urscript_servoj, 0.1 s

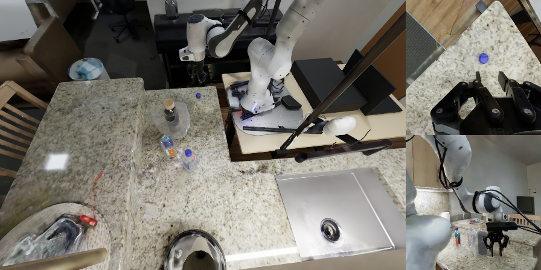R joints 20 -28 -36 -161 -23 137 -41, -79 -347 133, -1 -1 -100, 69 73 -1, 39. Camera 683 -424 823, -49 8 -87, 13 99 1
servoj([0.3470, -0.4807, -0.6276, -2.8139, -0.4002, 2.3962, -0.7237])
rq_move(141)

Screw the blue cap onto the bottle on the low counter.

servoj([0.3936, -0.2889, -0.7153, -2.8590, -0.3677, 2.6211, -0.7644])
rq_move(69)
